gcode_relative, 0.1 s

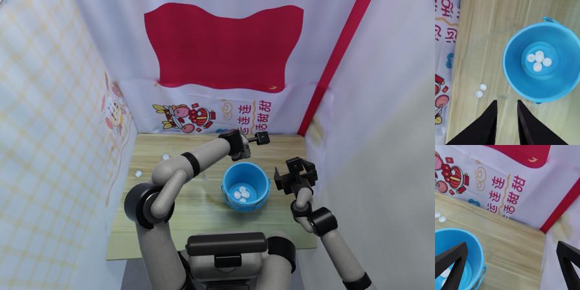R 281 -246 429, 93 6 -35, 17 -94 29, 89. L 371 -91 393, 27 -26 -93, -96 -16 -24, 20. Camera -106 23 1179, 54 -2 -84, -5 -100 -1

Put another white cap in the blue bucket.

T2 G91 G1 X-0.1 Y0.8 Z-0.6 A0.0 B0.0 C0.0 S24.2
